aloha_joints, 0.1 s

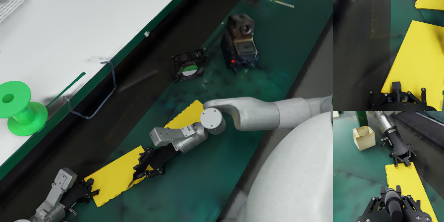R joints 0 24 -38 -106 10 22 24, 361 78 111, 42 82 -39, 89 -46 0, 20. L joints -54 18 59 -6 -26 -33 -80, 495 185 16, 6 -81 -59, -100 -6 -1, 0. Camera 173 215 867, 28 -40 -87, -82 -57 0
[-0.948, 0.317, 1.036, -0.103, -0.459, -0.581, -1.390, 0.00, -0.001, 0.421, -0.658, -1.858, 0.183, 0.383, 0.413, 0.29]

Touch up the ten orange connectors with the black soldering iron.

[-0.944, 0.320, 1.039, -0.106, -0.459, -0.577, -1.390, 0.00, -0.001, 0.422, -0.658, -1.859, 0.183, 0.393, 0.412, 0.00]
